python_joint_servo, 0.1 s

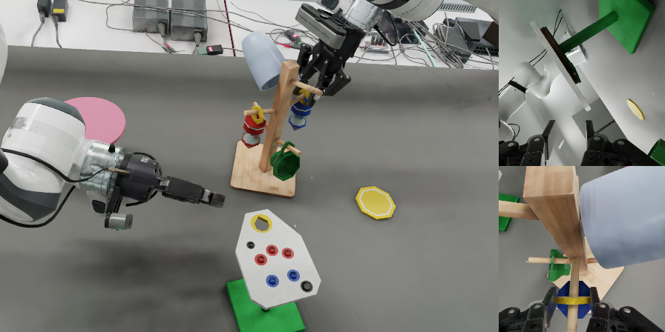R joints 50 32 -25 -86 39 109 -102, 546 -93 232, -20 35 -91, 90 43 -3, 38. L joints -13 15 -9 -145 -94 102 -79, 301 116 192, -26 -96 -14, 52 -2 -85, 34. Camera -116 197 787, 63 -19 -75, -13 -98 14
right.servo_j([0.865, 0.562, -0.439, -1.509, 0.686, 1.901, -1.776])
right.gripper.move(0.038)
left.servo_j([-0.234, 0.263, -0.155, -2.527, -1.638, 1.784, -1.375])
left.gripper.move(0.034)

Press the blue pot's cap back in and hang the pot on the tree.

right.servo_j([0.863, 0.566, -0.438, -1.502, 0.687, 1.898, -1.774])
right.gripper.move(0.063)
left.servo_j([-0.207, 0.406, -0.144, -2.477, -1.575, 1.680, -1.610])
